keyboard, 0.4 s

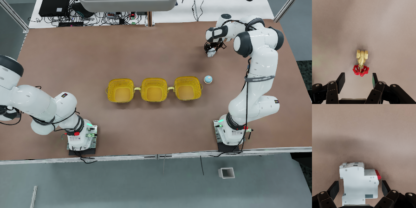R 471 1176 959, 0 100 -2, 97 0 25, 87. L -794 1095 434, 34 91 22, -54 0 84, 60. Camera 1197, -1 93 37, 100 1 0

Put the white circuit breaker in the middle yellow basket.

R> r1 L> x1
